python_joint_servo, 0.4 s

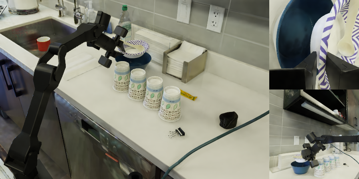R joints 25 131 130 -40 17 -75, 579 213 117, 77 3 -64, 64 3 77, 8. Camera -76 -648 659, 53 63 -57, 76 -64 0
arm.servo_j([0.435, 2.294, 2.261, -0.698, 0.294, -1.315])
arm.gripper.move(0.008)

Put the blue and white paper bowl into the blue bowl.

arm.servo_j([0.430, 2.340, 2.268, -0.725, 0.270, -1.297])
arm.gripper.move(0.007)
